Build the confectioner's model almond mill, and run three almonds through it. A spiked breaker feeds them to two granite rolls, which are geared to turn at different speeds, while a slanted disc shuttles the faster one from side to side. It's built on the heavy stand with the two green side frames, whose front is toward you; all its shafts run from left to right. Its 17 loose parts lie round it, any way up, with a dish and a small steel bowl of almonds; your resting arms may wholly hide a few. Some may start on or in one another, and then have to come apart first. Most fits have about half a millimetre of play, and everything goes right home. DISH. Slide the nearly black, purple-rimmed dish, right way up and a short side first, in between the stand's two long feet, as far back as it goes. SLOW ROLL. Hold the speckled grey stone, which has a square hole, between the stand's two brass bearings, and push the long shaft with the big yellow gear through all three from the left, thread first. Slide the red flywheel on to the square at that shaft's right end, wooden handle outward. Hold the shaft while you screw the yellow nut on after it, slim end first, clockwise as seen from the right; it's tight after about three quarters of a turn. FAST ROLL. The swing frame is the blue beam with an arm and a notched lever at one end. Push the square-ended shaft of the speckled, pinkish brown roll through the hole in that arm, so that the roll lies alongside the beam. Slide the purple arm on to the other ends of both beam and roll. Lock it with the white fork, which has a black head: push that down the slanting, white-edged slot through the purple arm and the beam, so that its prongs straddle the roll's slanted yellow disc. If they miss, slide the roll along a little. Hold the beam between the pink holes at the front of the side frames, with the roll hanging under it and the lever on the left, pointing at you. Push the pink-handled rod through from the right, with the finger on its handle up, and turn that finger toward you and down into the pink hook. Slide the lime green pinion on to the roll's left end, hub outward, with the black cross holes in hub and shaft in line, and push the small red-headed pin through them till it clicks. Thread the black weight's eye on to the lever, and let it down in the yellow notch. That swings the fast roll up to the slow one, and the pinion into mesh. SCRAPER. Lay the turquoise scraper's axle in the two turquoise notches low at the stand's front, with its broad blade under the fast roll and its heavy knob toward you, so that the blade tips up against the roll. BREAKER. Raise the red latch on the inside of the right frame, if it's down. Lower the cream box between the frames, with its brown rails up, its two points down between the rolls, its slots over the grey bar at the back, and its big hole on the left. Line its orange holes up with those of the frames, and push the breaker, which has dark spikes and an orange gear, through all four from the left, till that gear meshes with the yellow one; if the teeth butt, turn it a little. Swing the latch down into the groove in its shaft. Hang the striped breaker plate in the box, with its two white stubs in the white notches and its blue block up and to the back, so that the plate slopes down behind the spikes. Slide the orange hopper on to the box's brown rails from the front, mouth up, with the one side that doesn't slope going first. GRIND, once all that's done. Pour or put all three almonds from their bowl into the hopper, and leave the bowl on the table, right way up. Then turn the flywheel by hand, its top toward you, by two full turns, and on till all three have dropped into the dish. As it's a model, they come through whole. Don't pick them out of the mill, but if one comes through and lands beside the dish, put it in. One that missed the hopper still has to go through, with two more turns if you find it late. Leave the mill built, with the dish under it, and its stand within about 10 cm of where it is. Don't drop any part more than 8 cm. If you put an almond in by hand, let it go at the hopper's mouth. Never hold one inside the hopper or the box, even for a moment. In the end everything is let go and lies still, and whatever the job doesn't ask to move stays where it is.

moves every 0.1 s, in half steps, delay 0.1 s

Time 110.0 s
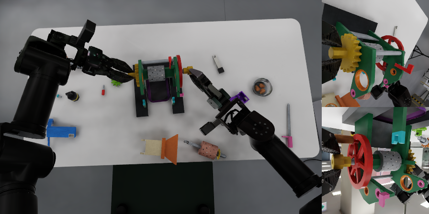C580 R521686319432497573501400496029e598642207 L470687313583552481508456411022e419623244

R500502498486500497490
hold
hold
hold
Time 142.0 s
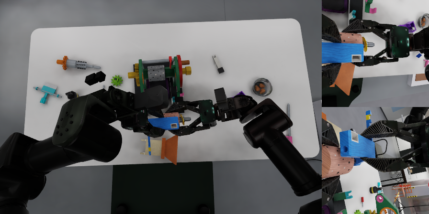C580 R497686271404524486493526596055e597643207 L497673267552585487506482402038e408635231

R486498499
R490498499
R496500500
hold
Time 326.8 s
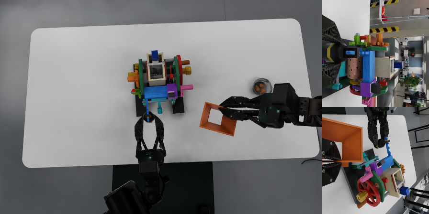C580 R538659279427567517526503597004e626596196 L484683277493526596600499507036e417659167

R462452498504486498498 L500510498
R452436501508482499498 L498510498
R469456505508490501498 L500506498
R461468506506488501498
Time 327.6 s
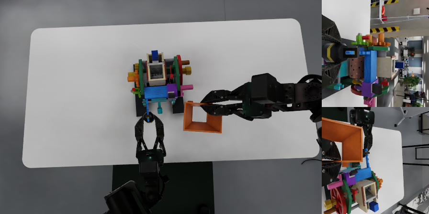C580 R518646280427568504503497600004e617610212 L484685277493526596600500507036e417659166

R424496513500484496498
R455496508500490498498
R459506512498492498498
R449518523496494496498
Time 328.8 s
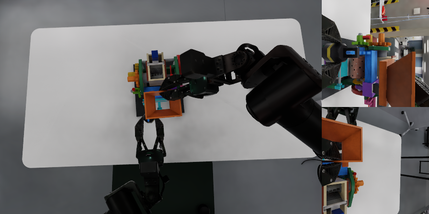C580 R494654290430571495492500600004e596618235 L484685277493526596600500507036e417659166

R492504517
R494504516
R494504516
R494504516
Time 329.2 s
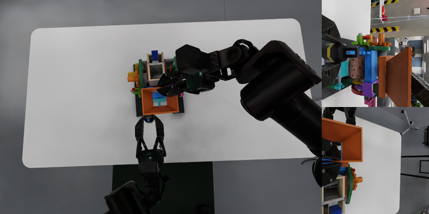C580 R492655293430571495492500600004e594619237 L484685277493526596600500507036e417659166

R497502514
R497502512
R499500508
hold
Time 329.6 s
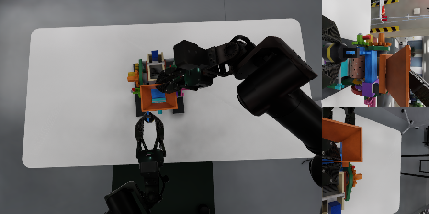C580 R492655295430571495492500600004e593619238 L484685277493526596600500507036e417659166

hold
hold
R499500510 L500500500500500500520
R498498520 L500500500500500500520
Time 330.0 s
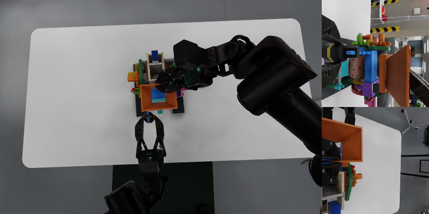C580 R492655296430571495493500600004e592618238 L484685277493526596600500507039e417659166

R498498520 L498500500500500500516
R498500518 L498500500500500500507
R499500510
hold
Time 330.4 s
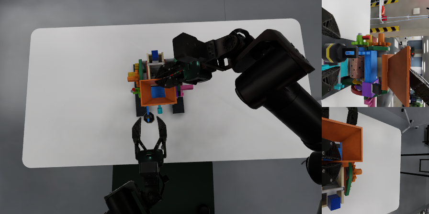C580 R491655299430571495493500600004e591618239 L484685277493526596600500507055e417659166

hold
hold
L501500492
L501498486
L502496478
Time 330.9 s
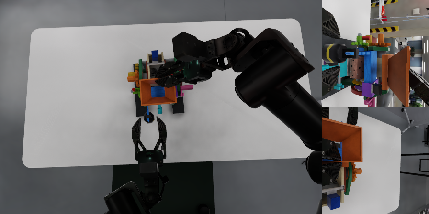C580 R491655299430571495493500600004e590618240 L484684276493526596600500507055e416659166

L505494474
L504496476
L503498486
Re502500498 L501500494e493500507
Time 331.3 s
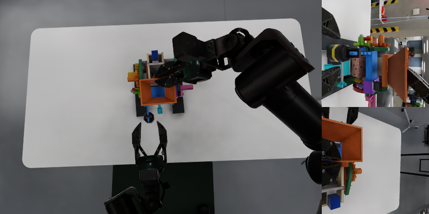C580 R491655299430571495493499600004e590618240 L484684272493526596600499507055e415658164

Re502500498 Le488500519
L502496496
Re502502498 L504496496e490500515
Re502502498 L504498496e488500523
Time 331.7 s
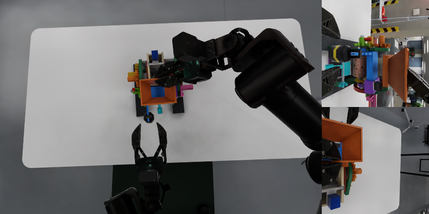C580 R491655299430571495493499600004e590618240 L484683271493526596600499508055e413658167

L503496494
Re502502498 L502498496e493500513
Re502502498 Le490500521
L502496496
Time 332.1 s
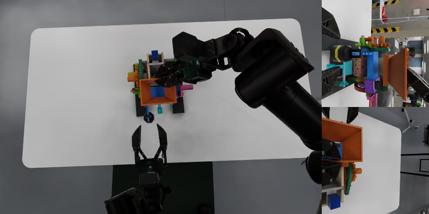C580 R491655299430571495493499600004e590618240 L484683270493526596600499508055e411658169

Re502500498 L502498496e495500512
L503498490
Re502500498 L503496494e495498514
L503498492
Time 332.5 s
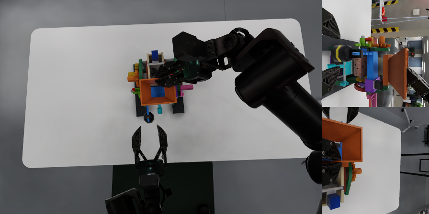C580 R491655299430571495493499600004e590618240 L484683268493526596600500507055e410658171

L502496496
hold
hold
hold
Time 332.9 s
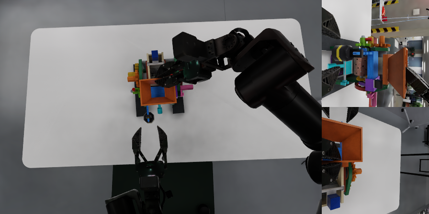C580 R491655299430571495493500600004e590618240 L485683268493526596600499507055e410657172

hold
R501500510
R500500520
R498500518
R497500514
R497500514
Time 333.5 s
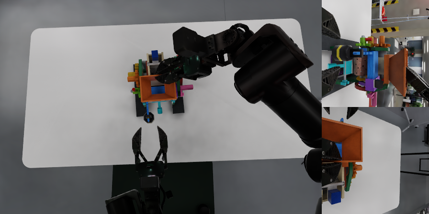C580 R491655302429571495493500600004e589617241 L485683268493526596600499507055e410657172

R497500514
R499500514
R499500514
R497500512
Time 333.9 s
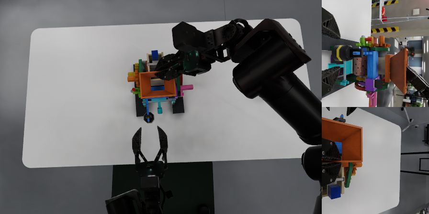C580 R491655305429571495493500600004e587617242 L485683268493526596600499507055e410657172

R497500506
hold
hold
hold
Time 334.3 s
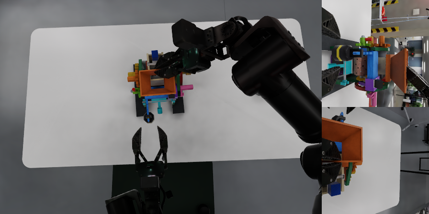C580 R491655306430571495493500600004e586616243 L485683268493526596600499507055e410657172

R499500510
R498500520
R498500520
R498500516
R499500514
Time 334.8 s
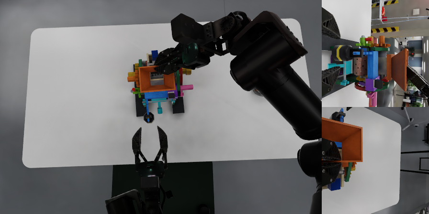C580 R491655310430571495493500600004e584616244 L485683268493526596600499507055e410657172

R498500516
R498500516
R499500514
R499500506
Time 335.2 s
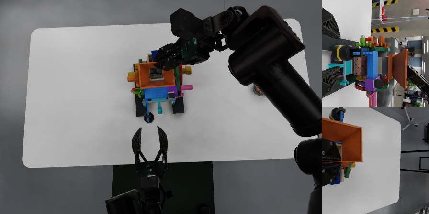C580 R490655313430571495493500600004e583615245 L485683268493526596600499507055e410657172

hold
hold
hold
R500500504
R499500508
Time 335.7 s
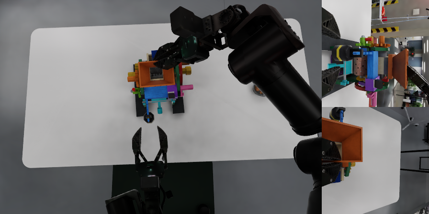C580 R490655313430571495493500600004e582615246 L485683268493526596600499507055e410657172

R499500510
R499500510
R499500506
hold
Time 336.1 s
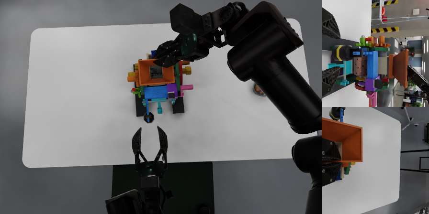C580 R490655314430571495492500600004e581614246 L485683268493526596600499507055e410657172

hold
hold
R500500504502502498520e500500500 Le497500512
R500500502502502498520 L513528495
R500500500500500500516 L525554488498500500500
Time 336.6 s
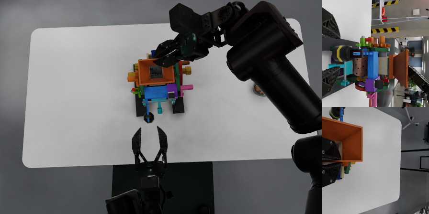C580 R490655315430571496493499600018e581614247 L485686268493525596600500507055e411658173

R500498498500498500506 L521546486
L521544488496500500460
L527556489498498500460e544512478
L532568485496500500460e551512475
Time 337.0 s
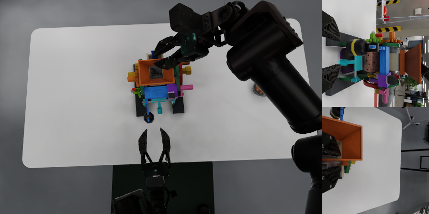C580 R490655315430571496493499600021e581614247 L490694266493526596600500507028e416660172

L527572491494498499472
L522570500496498500485
L517552516
L505534527
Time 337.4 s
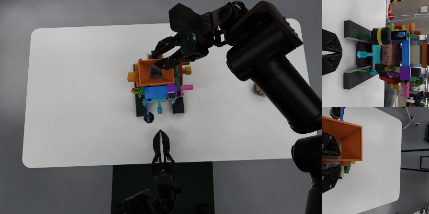C580 R490655315430571496493499600021e581614247 L495707265493529595600500507000e424662171

R508494501 L499522548
R516486502 L496522562
R528472505 L493516570
R536462504 L493512570
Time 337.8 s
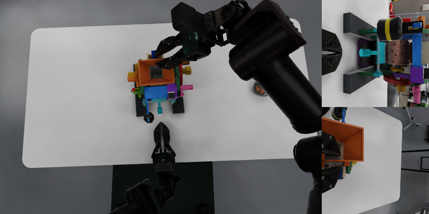C580 R494651314430572495492499600021e584612246 L494712278494529595600500507000e428663177

R552460505500502502540 L495506568
R562464504500502500540 L495502568e511500553
R544476506502502500540 L498500544e504500543
R544496502499508492540 L501494532
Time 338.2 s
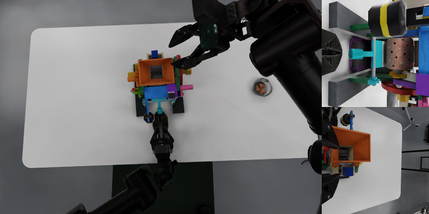C580 R503646315430572496493499600060e588610244 L493713288493529596600500508000e429663183

R561516496494514483534 L501500526
R558516500494514483523 L499500526
R555520497496514483511 L500498518
R561526496496514481500 L501500512
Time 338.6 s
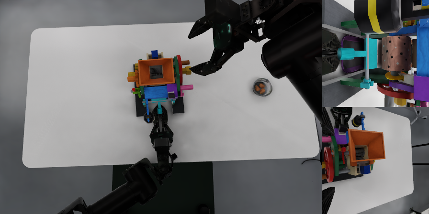C580 R516650315440580500505504600095e593607242 L492713292493529596600500507000e430663188

R567530497494514481500 L503500510e500498522
R563532496494514483500 L503500510e499496526
R563534496494514483500 L503496512
R565534496494514483500 L497502510
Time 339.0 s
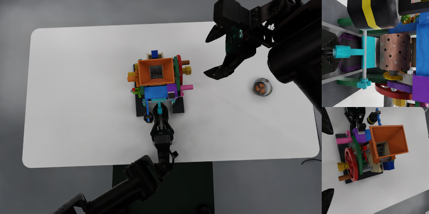C580 R529657314451587501516507598095e597605240 L493713294493529596600499507000e430663190

R565534494493512485500 L495502508
R565534494495512485500 L495502506
R565536494496514483500 L495502506
R565538494494512483500 L495502506
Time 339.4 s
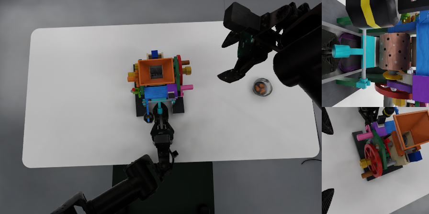C580 R541663313460592502525508597095e600605238 L493713294493529596600499507000e430663191

R565538494494512483500 L495502506e496496518
R565536496493514485500 L495502506e494496520
R563536496493514485500 L495500506
R567538495494514483500 L493500505
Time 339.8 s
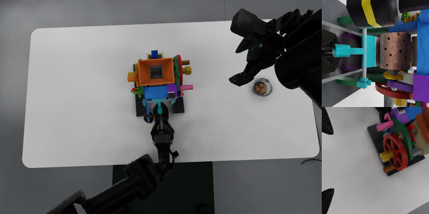C580 R556671312472596501536509593095e601604237 L494713294493529595600500507000e429662192

R565538494496512483500 L493500505
R565540494495512485500 L493500505
R565540494493514485500 L493500505
R565542492492516483500 L493500505
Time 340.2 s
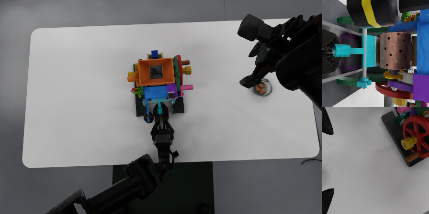C580 R567678311482598500544508590095e602605236 L494713294494529595600500507000e429662193

R563544492494514483500 L493500505e496496516
R559542494494512483500 L493500505e496496518
R561542492494514483500 L495500506
R557546492492516483500 L495500506
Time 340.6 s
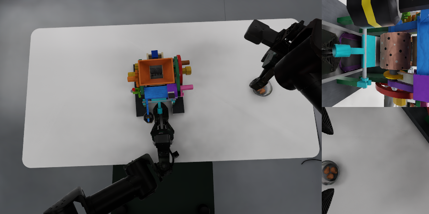C580 R580686310494600497553506584095e600606237 L494713294494529595600500507000e428662194

R559548492492516481500 L493500505
R555546491492514481500 L493500505
R547544491493512485500 L493500505
R535542491495508489500 L493500505
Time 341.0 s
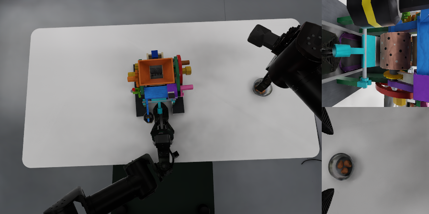C580 R592695309507599492563502578095e596608240 L494713294494529596600500507000e428662194

R529538491497506492500 L493500505
R523530494497506494500 L493500505
R515520495 L493500505e496496518
R506518497 L493500505e496496520
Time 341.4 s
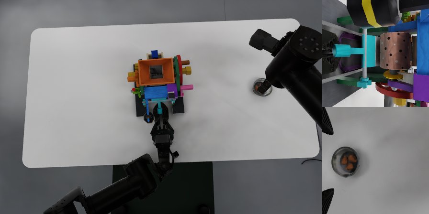C580 R596699309510599490565501576095e594611240 L494713294494529595600499507000e428662194

R504520496 L495500506
R502520496 L493500505
R502520496 L493500505
R502518496 L493500505
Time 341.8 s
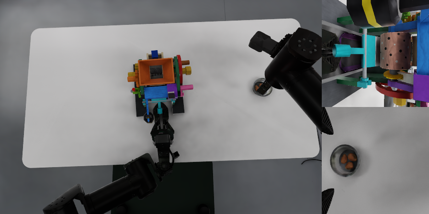C580 R597703308510599490565501576095e593612241 L494713294494529595600500507000e428662196

R500518496 L493500505
R500514496 L493500505
R498510496 L493500505
R498506498 L493500505
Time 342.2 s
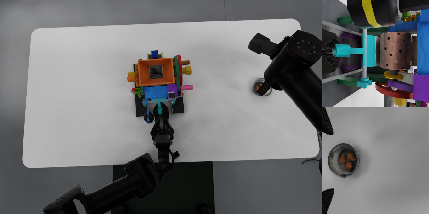C580 R598705308510599490565501576095e593613240 L494713294494529595600500507000e428662196

R498504498 L493500505
R498504500 L493500505
R498504500 L493500505
R498504498 L493500505
L493500505
L493500505
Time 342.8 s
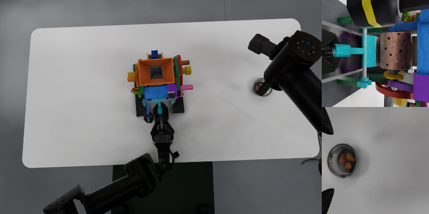C580 R597705308510599490565501576095e593614240 L494713294494529595600500507000e428662196

L493500505
L493500505
L493500505
L493500505
L493500505
R502516498 L494500495
R502532496 L495500485
R501542492 L499500468
R501544494 L507502450
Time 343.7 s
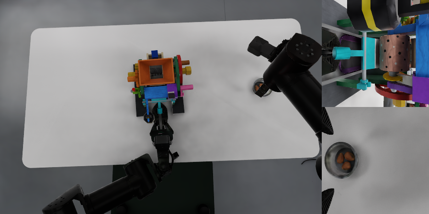C580 R598710307510599490565501576095e592615240 L493713292493528596600500508000e427662194

R501534494 L509502433
R498522496 L507502428
R498512500 L507504446
R496504500502500500468 L505500454
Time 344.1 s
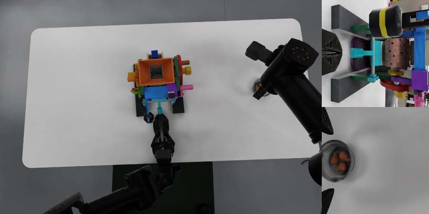C580 R599715306510599490565501576095e590618240 L494712280493528596600500507000e425662189

R496502500502500500468 L502496458
R498500500500500500473 L506498458e500502464
R500500500500500500486 L506498464e504504462
R498500500500500500487 L501504474
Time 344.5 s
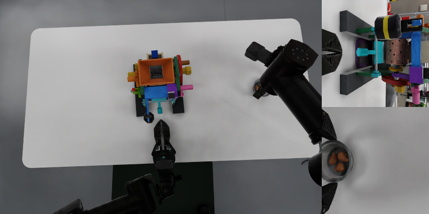C580 R599715306510599491566500575078e590618240 L494711273493528596600500507000e424662184

R498500500500500500487 L502500480
L502498482
L504498482
L502500480e504500476
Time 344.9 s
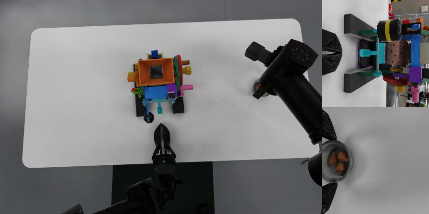C580 R598715306510599491566500575078e590618240 L495711271493528596600500508000e424662181

L502498480e505500472
L500502480
L503500488
L503500494
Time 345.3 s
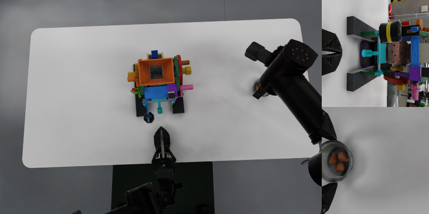C580 R598715306510599491566500575078e590618240 L494710268493528596600500507000e424662178

L502500496
L502500496
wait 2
L504500498
hold
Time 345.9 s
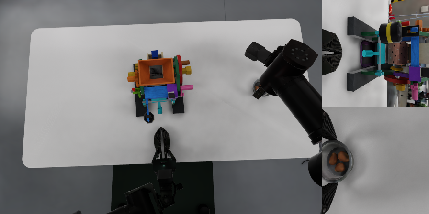C580 R598715306510599491566500575078e591618239 L494710268493529596600500507000e424662178

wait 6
R498478500500498502490
R496454498502496504490
R490426497507488511490
R478412494510482519490
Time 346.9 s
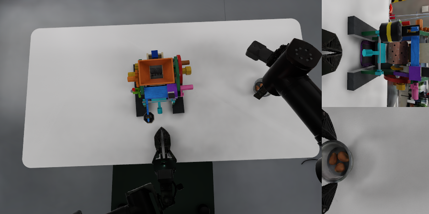C580 R596708305506599492562503578078e597614236 L495710268493529595600500507000e424662178

R465408492512478523490
R454410493514478523490
R444414493514478523490
R440418494512478523490
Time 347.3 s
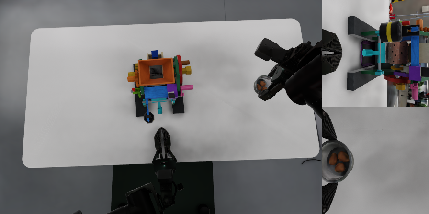C580 R587691303489599500549505587078e609607227 L495710268493529595600500507000e424662178

R436426494510478523490
R434428496512478523490
R432432495512480521490
R432436495510482519490
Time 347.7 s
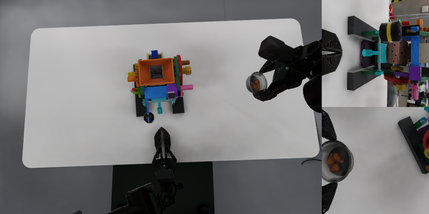C580 R572676301472596504534506594078e614603222 L495710268493529595600500508000e424662178

R426438497508482517490
R426440499508484517490
R419440502510484517490
R419442504511486515490
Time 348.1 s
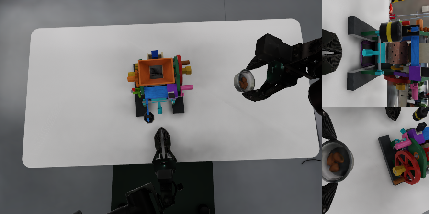C580 R556665300460592505522504598078e614603222 L495710268493529595600500508000e424662178

R423450504507488513490e484514519
R431456505507490511490e482514520
R441468502505492509490
R445470503503492506490
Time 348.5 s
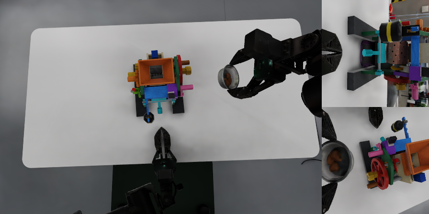C580 R542657300453588505514502599078e611604226 L495710268493529595600500508000e424662178

R437466504503492506490
R441466504505494507490
R441468504503496506490
R437468506504496504490
